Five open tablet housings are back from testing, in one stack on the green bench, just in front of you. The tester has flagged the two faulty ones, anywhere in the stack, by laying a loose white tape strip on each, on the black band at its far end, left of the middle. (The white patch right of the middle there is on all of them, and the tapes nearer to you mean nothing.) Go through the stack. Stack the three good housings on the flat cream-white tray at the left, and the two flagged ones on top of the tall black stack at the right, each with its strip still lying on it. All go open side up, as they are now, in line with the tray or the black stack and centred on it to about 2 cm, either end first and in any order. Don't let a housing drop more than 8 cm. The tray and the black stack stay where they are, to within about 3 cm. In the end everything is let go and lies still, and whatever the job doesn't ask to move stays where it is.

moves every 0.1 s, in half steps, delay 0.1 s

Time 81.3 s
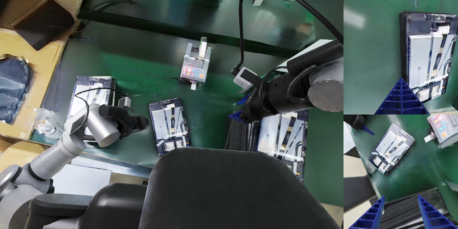C576 R548654289456589507556521580059e620575239 L473710287535592518591462517000e401643233

R478548506504482500508
R477560510508478499507
R476558502506478500500
R478556504504480498508
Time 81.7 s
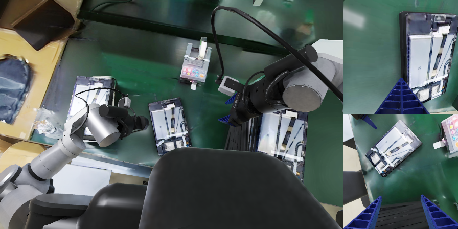C576 R543664290455589504542517589068e617580246 L473710287535592518591462517000e401643233

R474562506506476498508
R478556506506480500505
R478558506506480500508
R476564506506476500507
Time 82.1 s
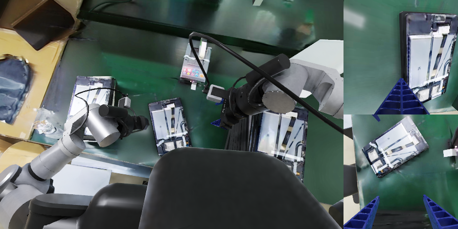C576 R538675291456590501528513595077e613586253 L473710287535592518591462517000e401643233

R478558502504478500500
R480558506506480498508
R477564508508476497508
R478558504506480500500
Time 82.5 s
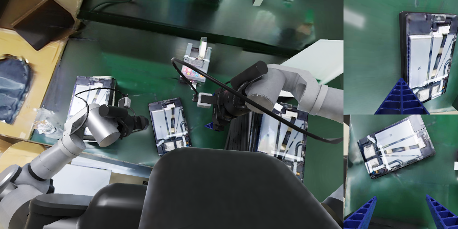C576 R533687292457590497511508599087e608593260 L473710287535592518591462517000e401643233

R480558506506480500507
R479558508506478498507
R478554506504482498500
R490532505504490500500
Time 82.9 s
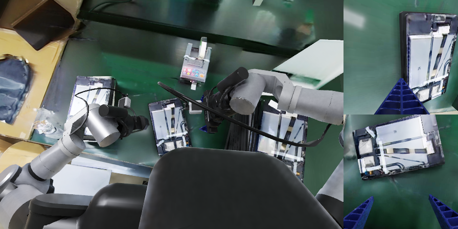C576 R527700293458591494494504600096e602601265 L473710287535592518591462517000e401643233

R494528502502492500507
R492530505504490500507
R490530503504490498505
R494524502502492498500
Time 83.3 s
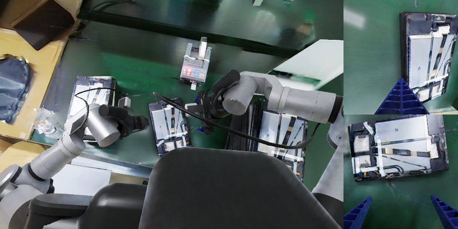C576 R525704294459591494488502599103e599605266 L473710287535592518591462517000e401643233

R496520502502492500500
R498516502
R498514500500496500500
R498512502
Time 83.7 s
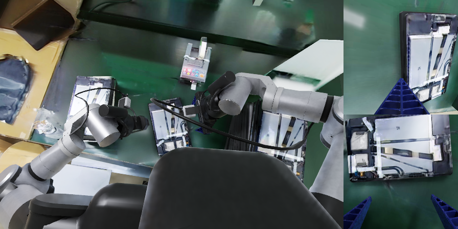C576 R524707294460591493484501599103e597607268 L473710287535592518591462517000e401643233

R498512500502496500500
R498512500
R498512500502496500500
R500508502
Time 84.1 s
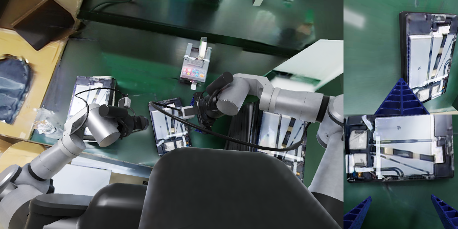C576 R523709294460591492481500598103e596608268 L473710287535592518591462517000e401643233

R502504500
R502504500
R502504500
R502504500
hold
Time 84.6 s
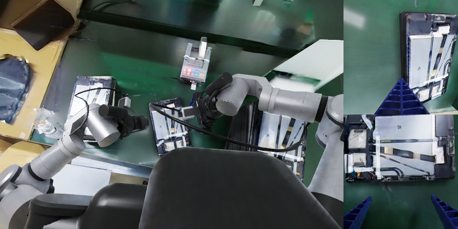C576 R523710294460591492481500598103e595609268 L473710287535592518591462517000e401643233

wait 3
R498510500 L502512500
R496522500 L506522500500502500500
R498524498498498498500 L508526497
R498524500 L508526497
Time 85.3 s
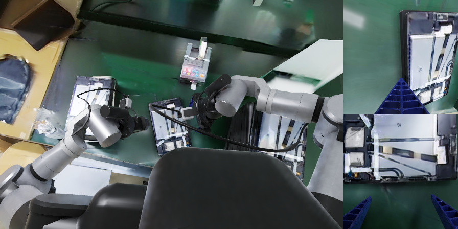C576 R522713295460591492480500598103e594611268 L474713287535592518591462517000e402644233

R496524500 L508528499500502500500
R496524498500500500500 L508526497
R498522500 L504524500
R498524500 L504524500
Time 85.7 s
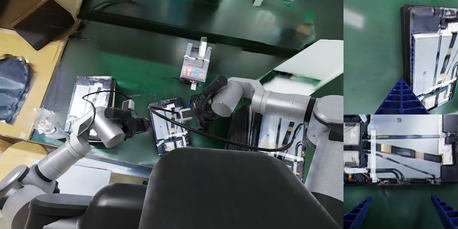C576 R522717295460591492479500598103e592614269 L475718286535592518591462516000e404646232

R498522498 L504524500
R496520498 L506522500
R492514499 L510516501
R486508497 L514510503
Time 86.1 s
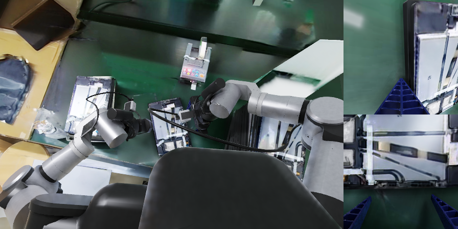C576 R520722294460591492479500598103e590617269 L476723286535592518591463516000e405647232

R478500496500500502500 L523498506
R474494496500498504500 L523492508502502496500
R480492498 L519492507
R472488496500498506500 L525490506503500494500
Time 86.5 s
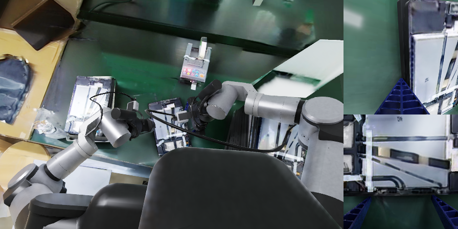C576 R518722294460591492479500598103e589617269 L478723287535592517592463515000e407648233

R463486495501498508500 L531486508503500492500
R457484493499498510500 L537484509503502490500
R457484493499498510500 L537484507503502490500
R459480493499500510500 L535480507503500490500
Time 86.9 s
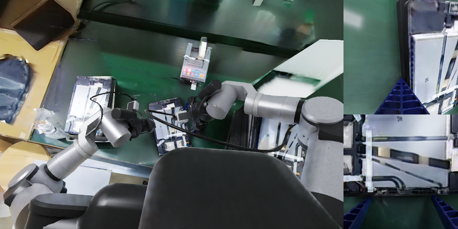C576 R519722294461592492479500598104e589617269 L479723287535592518592463515000e407649233

R459476491499500510500 L535476507503500490500
R459462491501498510500 L535464507503502490500
R459450493501498510500 L533452505503502492500
R457442493501498510500 L531442508503502492500
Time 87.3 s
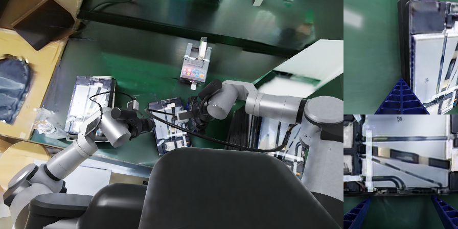C576 R519720294461592492479500598104e589616269 L479721287534592518591463516000e407648233

R459440493499498510500 L533440507503502490500
R459456493499496510500 L533456505503502490500
R459472493499498510500 L531474506505504490500
R459480491499498510500 L531482506503502492500
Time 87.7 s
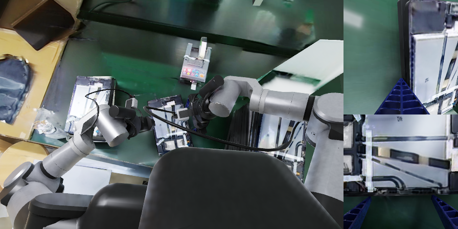C576 R519714294461592492479500598104e591612270 L479714287534592518591463516000e406647234

R459480491501498510500 L531482506503502490500
R459482491501498510500 L533482505503502490500
R459482491499498510500 L533482505503502490500
R459482491499498510500 L533482505503502490500
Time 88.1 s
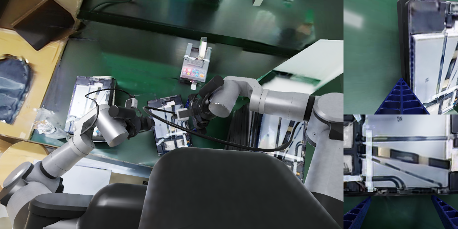C576 R519714294461592492479500598104e591612270 L479714287534592518592463515000e405647234

R459482491499498510500 L533482505503502490500
R449460494499500512500 L521460508505502492500
R437438495499500514500 L509438511505504492500
R418420501498502520500 L487426517509506491500
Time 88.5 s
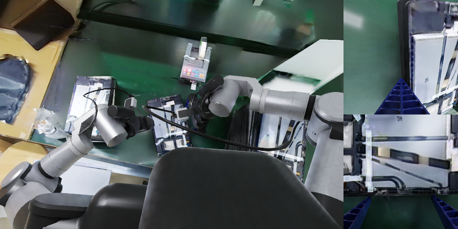C576 R517712294460591492480500598104e591611270 L477712287534592518592463515000e404645234

R404418504498502522500 L474424520511508493500
R394416507498504524500 L462424523509508493500
R388414505498504524500 L456426524505508492500
R384412507498506526500 L450426524503508492500
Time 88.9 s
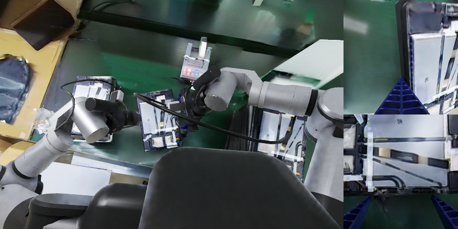C576 R506700296452587492483500599104e589608272 L466699291534592520593463510000e395635234

R384412507498506526500 L448428524503508492500
R384410509498506528500 L448430526503508492500
R385408511500504528500 L446430526501506492500
R385408511500506528500 L446430526501506492500
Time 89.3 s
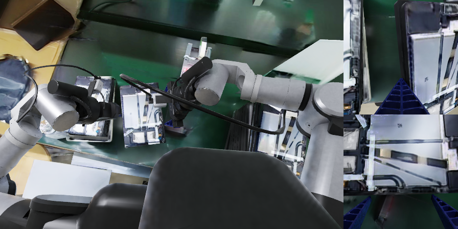C576 R490688298443582493488500599104e584606274 L450686295535592519593463504000e387622232

R384406509500506528500 L442432523502506494500
R406424506500504524500 L465450517502504494500
R428444502499502518500 L487468511499502492500
R440456499499500516500 L500478504499504490500
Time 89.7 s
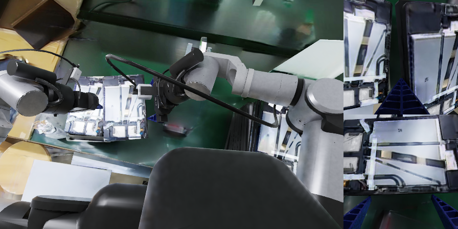C576 R477677301435576495492500600104e578605276 L437676299535592518593464501000e384613231

R440452499501500516500 L498478506501504492500
R440452499501500518500 L498476504499504492500
R444454499501500516500 L500478504499502492500
R444460499501502516500 L500482506501504492500
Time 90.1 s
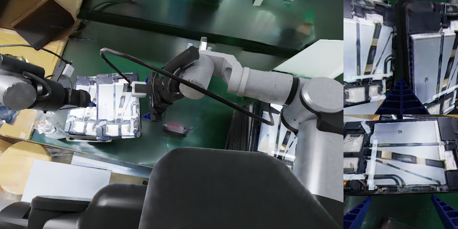C576 R472675302432573496493500600104e576605277 L432674300536592517593464500000e383612231

R440464499499502516500 L498486506501504492500
R438466499499502516500 L497488506499504492500
R440464499499502518500 L497488506499504492500
R448464498501502516500 L506488503499504492500
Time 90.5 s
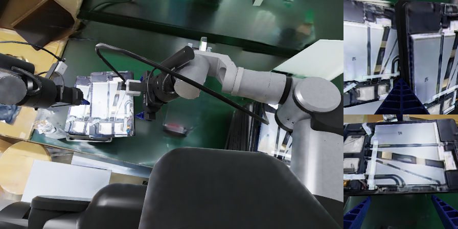C576 R466673303429570497495500600104e572606278 L426673302536592516593464498000e383611232

R448470498501500516500 L506492503499504492500
R444474501501500516500 L502496506501504490500
R442476499501502516500 L498498506499504490500
R446474498501502514500 L504498506499504490500
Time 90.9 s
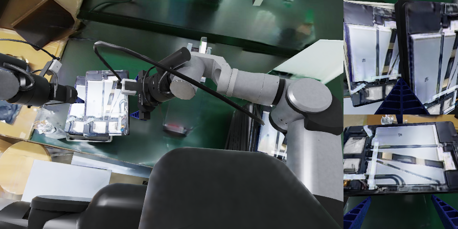C576 R462674304427568498496500600104e570608278 L421673303536592516593464497000e383611232

R448480498499502514500 L506502505499504490500
R448486498499502516500 L506504505501504490500
R446486498499502516500 L504506506499504490500
R450482498501502514500 L508504503499504492500
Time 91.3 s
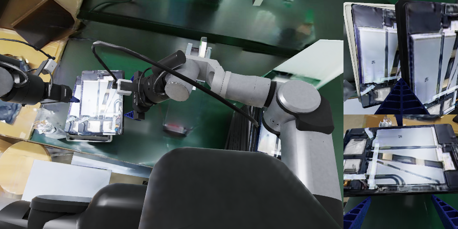C576 R457676304424565498498500600104e567611277 L417675305536592515593464495000e384611233

R452482498501502514500 L508506503499504492500
R448484498501502514500 L506508505501504490500
R446486498501502514500 L504510506499504490500
R452482498501500514500 L508506505499504492500
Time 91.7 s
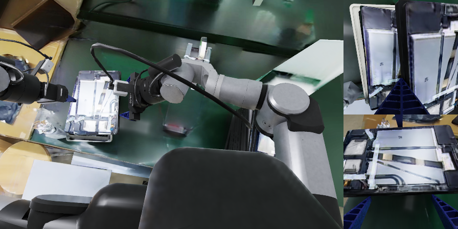C576 R453678305423563500500500600104e563614277 L412677306536592515593464494000e384612234

R452482498501500514500 L511506507501504492500
R448482498499502516500 L507508507501504490500
R446484498499502516500 L503510508501504490500
R452482496499502514500 L509508507499504492500
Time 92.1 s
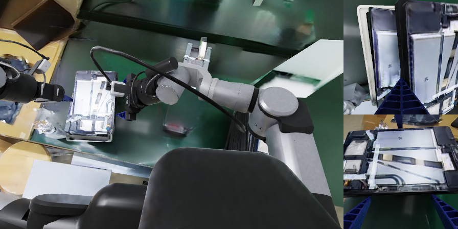C576 R448681306420561501500499600104e560618276 L408680307537592514593464493000e385613236

R452482496499502514500 L509508507499504492500
R450482496499502514500 L507510509501504492500
R448484496499502514500 L505512510501504492500
R452482496499502514500 L509508509501504490500
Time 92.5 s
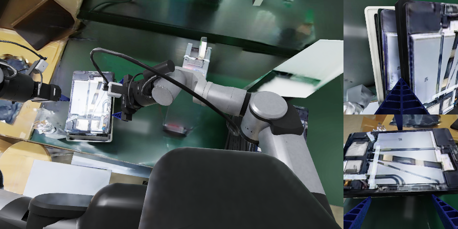C576 R444684307419558502502499600104e556621274 L404683309537592514593464492000e386614238

R452484496499502514500 L509508509499504490500
R449484494499502514500 L507508509499504492500
R449486494499502514500 L505510510501504492500
R453484494499502512500 L509508507501504490500
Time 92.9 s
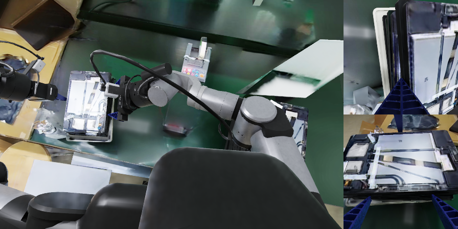C576 R439687308416555503503499600104e551625272 L399685310537592513593464491000e387615241

R463486491499500510500 L518510505499504490500
R471486492499500508500 L526512504499504492500
R477490492498500506500 L526512502499502492500
R481492491498500506500 L522512502502502494500
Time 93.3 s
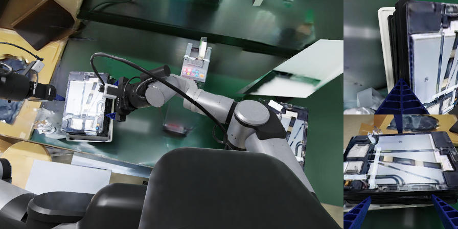C576 R437689308416554504504499600104e548627271 L397688311537592513593464490000e388617242

R483492491 L518510503502502494500
R487494493498498504500 L514510501
R490496495 L510506499500500496500
R496498496500500500500 L506504502
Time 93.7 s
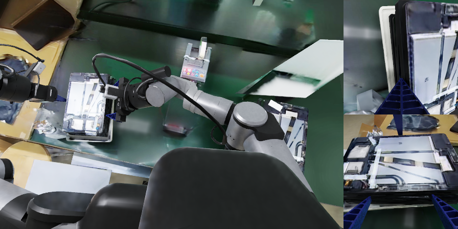C576 R437690308415553503503500600104e548628270 L397690310538592513593463490000e388618243

R502500496 L502500502500500498500
R506500498 L498500500
R512494499 L492494501
R516488499 L488488501
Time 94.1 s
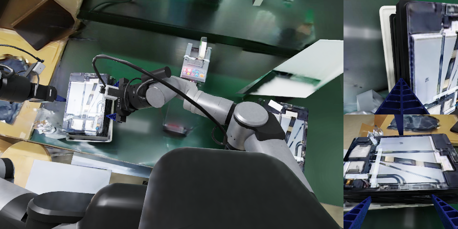C576 R437690307415553503504499600104e549628270 L396690311538591513592463490000e388617243

R514468499 L488466501
R512448499 L488448501
R516440503500500496500 L495440508500500500540
R520442504499500492500 L505442512500500500540
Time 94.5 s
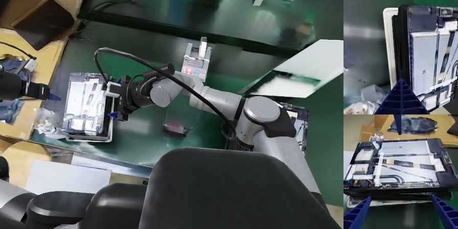C576 R441682308416554504505501600104e555622274 L393682310538592513592463491010e387613243

R531444506501498490500 L517444513502502500540
R541448505501498490500 L525448510502502500540
R526470502502498494500 L519468507500502500540e494476498
R508490497 L508488503500502500540e496484500
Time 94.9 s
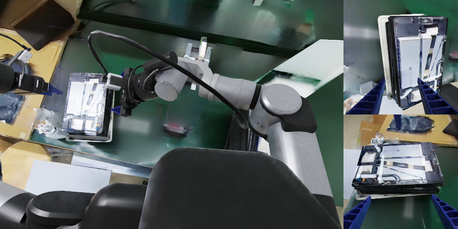C576 R447673309419558504505500600104e560614277 L396673312538592513592463491066e387610244

R500500496 L500500500500500500529
L500500502500500500515
hold
hold
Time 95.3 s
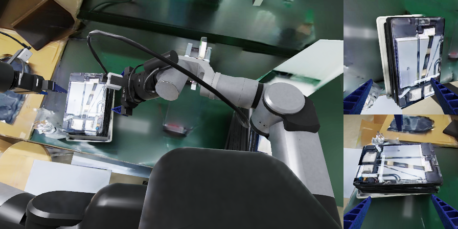C576 R447672309419559503504500600104e561613277 L397672312538592513592463490102e386608244

hold
hold
hold
hold
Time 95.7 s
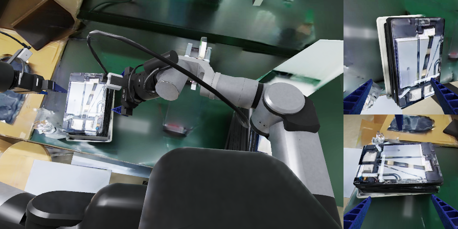C576 R448672309419559503504500600104e561613277 L397672312538592513592463490102e386608244

hold
hold
hold
hold
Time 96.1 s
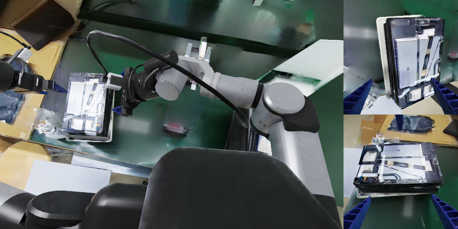C576 R447672309419559503504500600104e561613277 L397672313538592513592463490102e386608244

hold
hold
hold
hold
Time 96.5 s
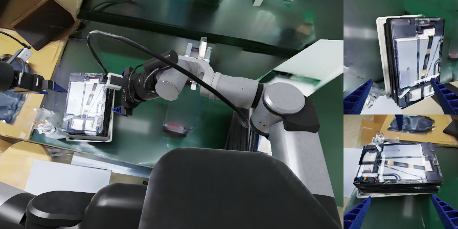C576 R447672309419559503504500600104e561613277 L397672312538592513592463490102e386608244

done
